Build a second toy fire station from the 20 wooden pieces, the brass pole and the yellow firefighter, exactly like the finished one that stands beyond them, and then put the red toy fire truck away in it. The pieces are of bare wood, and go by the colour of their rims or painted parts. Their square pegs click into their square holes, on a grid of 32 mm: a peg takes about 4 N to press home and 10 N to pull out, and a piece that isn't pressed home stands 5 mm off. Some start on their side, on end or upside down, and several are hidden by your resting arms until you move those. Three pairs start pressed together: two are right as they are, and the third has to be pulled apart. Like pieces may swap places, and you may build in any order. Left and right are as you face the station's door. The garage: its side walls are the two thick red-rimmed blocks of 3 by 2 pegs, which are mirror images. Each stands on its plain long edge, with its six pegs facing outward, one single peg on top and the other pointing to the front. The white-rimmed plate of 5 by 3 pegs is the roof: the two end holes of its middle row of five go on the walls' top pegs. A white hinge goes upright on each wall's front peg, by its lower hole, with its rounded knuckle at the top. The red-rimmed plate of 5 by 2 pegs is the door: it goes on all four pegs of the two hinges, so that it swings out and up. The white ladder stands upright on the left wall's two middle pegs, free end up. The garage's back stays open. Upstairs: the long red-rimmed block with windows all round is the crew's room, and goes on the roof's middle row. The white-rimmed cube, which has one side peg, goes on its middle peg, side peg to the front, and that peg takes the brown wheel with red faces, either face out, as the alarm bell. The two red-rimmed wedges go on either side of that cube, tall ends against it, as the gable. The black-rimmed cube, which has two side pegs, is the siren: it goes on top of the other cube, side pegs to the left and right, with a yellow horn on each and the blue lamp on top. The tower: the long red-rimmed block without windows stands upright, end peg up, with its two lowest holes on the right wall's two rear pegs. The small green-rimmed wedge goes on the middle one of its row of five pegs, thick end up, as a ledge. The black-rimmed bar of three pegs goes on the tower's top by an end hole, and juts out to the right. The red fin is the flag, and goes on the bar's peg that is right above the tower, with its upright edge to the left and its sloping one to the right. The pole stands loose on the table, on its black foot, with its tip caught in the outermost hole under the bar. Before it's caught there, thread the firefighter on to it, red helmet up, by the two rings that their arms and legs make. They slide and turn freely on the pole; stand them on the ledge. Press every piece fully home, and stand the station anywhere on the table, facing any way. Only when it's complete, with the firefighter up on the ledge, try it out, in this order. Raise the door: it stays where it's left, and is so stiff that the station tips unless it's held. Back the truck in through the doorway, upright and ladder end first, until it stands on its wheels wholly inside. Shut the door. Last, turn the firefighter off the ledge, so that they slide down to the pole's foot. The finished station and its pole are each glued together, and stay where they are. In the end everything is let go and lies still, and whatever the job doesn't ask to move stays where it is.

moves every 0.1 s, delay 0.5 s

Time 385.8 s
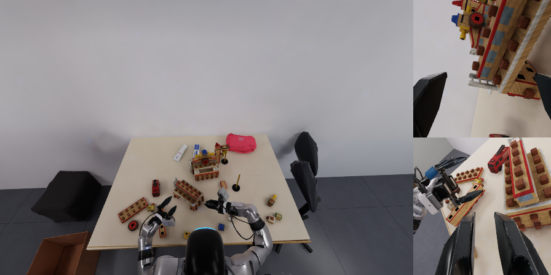C546 R504706334408526529539552576017e569708291 L460721342555506583517597482081e442727262

R538497503511512491500 L516508510506502505500
R538499503512511489500 L512504506503503502500
R539501503513511487500 L509501502
R532502503511509489500 L508498500
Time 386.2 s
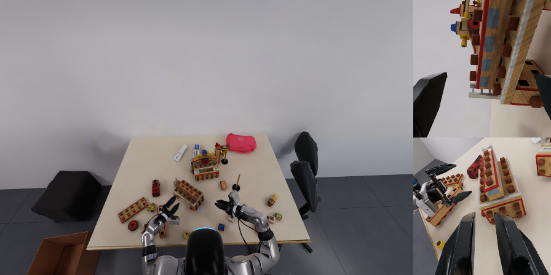C546 R518707335414526544551541575017e573710281 L464725346555502583505600494081e445729266

R527503506510508489500 L507497500
R524506507509507489500 L507497500
R524510507508507488500 L507497500
R518506506506505491500 L507497500
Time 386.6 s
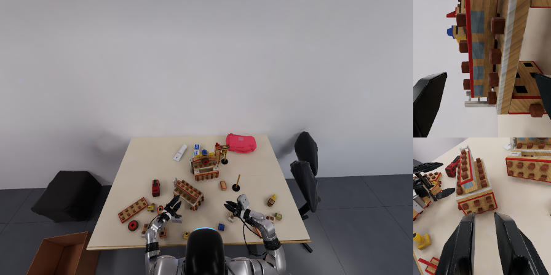C546 R528708335421528555561530573017e576709273 L467728349555502584499600499081e447729269

R513506507504504494500 L506497500
R510507507503503496500 L506497500
R509509507502503497500 L505497500
R508508506502502497500 L505497500
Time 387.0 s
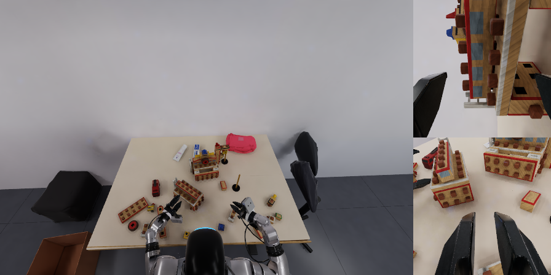C546 R537711335430531564570515570017e577709267 L467728349555502583499600499081e447729269

R508508505501502497500 L504497500
R508507506501502497500 L504497500
R507507506501503497500 L505497500
R507504505501503498500 L504497500
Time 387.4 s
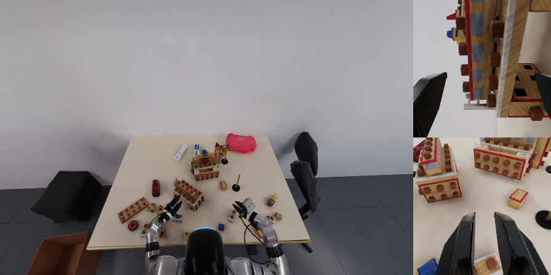C546 R540714337434533567573506568017e577710265 L467728349556501583499600499081e447729269

R506502503501502498500 L504497500
R506500502 L504497500
R506500502 L504497500
R506499502 L504497500
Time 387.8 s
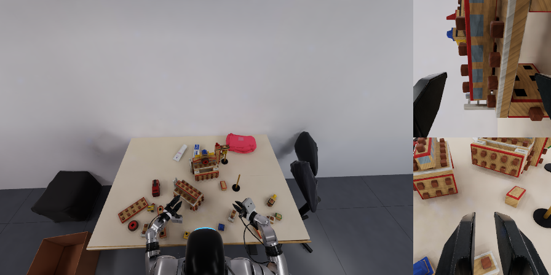C546 R541716338435533568573504568017e576710265 L467728349556501583499600499081e447729269

R506500502 L504497500
R506499501 L503497500
R506499501 L503497500
R506499501 L503497500
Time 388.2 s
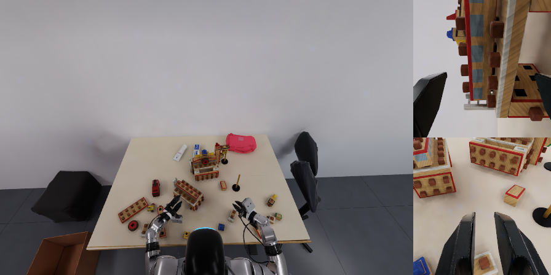C546 R541718339435534568573503568017e576711266 L467728349556501583499600499081e447729269

R506499501 L503497500
R506499501 L503497500
R505499502 L503497500
R503499501 L502498500
R502500501
R502499501
hold
